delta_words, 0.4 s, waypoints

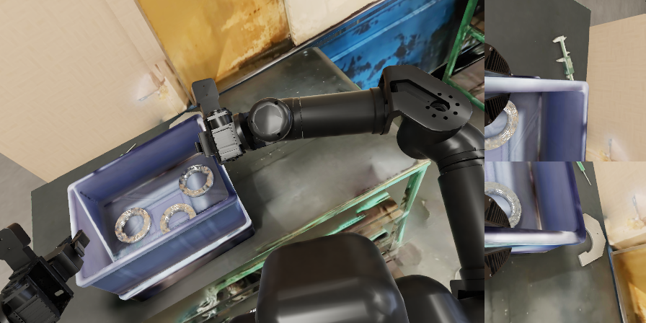R -251 655 486, -42 77 47, 89 25 39, 21. L -565 632 261, -31 62 72, 90 -5 43, 18. Camera 875, -21 82 53, 97 25 0

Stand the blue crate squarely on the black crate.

R down 4 near 1 tipaway 0 close 21 L right 2 down 3 tipaway 0 close 18
